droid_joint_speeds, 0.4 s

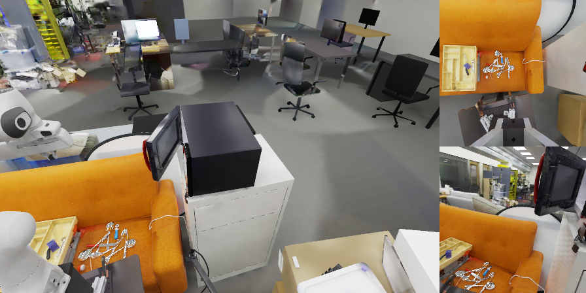R joints -5 -32 -2 -155 -7 124 44, 356 -53 314, 1 -9 -100, -3 -100 9, 0. Camera -453 -541 891, 76 -19 -62, -24 -97 0

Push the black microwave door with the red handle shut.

[-0.35, 0.68, 0.05, 0.49, -0.86, 0.18, 0.40, 1.00]
